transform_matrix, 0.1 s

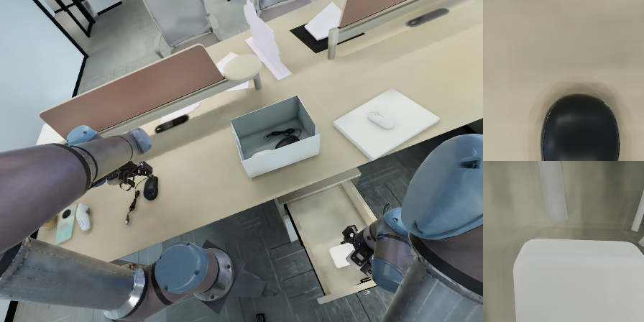R 291 -72 91, -22 23 -95, -73 -68 0, 68. L 144 729 326, 0 -1 -100, -69 72 0, 82. Camera 88 -1 1012, 35 45 -82, 49 -84 -25
right matrix: 0.646 -0.730 -0.224 0.291 -0.692 -0.683 0.234 -0.072 -0.324 0.004 -0.946 0.091; gripper: 0.068
left matrix: -0.723 -0.691 -0.001 0.144 -0.691 0.723 -0.006 0.729 0.004 -0.004 -1.000 0.326; gripper: 0.082

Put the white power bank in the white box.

right matrix: 0.646 -0.729 -0.224 0.291 -0.691 -0.684 0.233 -0.072 -0.323 0.004 -0.946 0.093; gripper: 0.028
left matrix: -0.723 -0.691 0.000 0.144 -0.691 0.723 -0.005 0.729 0.004 -0.004 -1.000 0.326
